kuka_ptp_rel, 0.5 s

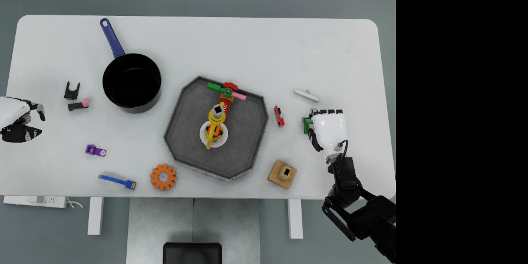R joints 27 -50 26 87 -109 -22 -28, 460 -329 9, 37 38 -85, 90 7 42, 31, tips -54 112 197, -55 179 187, -64 128 153, -84 130 144, -104 131 134. L joints -51 76 -24 -76 83 -24 -26, 402 388 148, -11 -63 -77, 99 -17 0, 23, tips 38 128 191, 44 180 195, 56 131 159, 76 135 150, 96 137 141. Camera 181 -6 993, 24 0 -97, 2 -100 0

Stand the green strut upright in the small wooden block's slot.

R: PTP_REL {A1 0.06, A2 0.05, A3 -0.03, A4 0.36, A5 -0.43, A6 0.32, A7 -0.74}
R: GRIP(0.0)
R: SET_thumb({thumb_x -0.3, thumb_y 11.5, thumb_z -1.5})
R: SET_index({index_x -0.7, index_y -8.8, index_z 1.0})
L: GRIP(28.3)
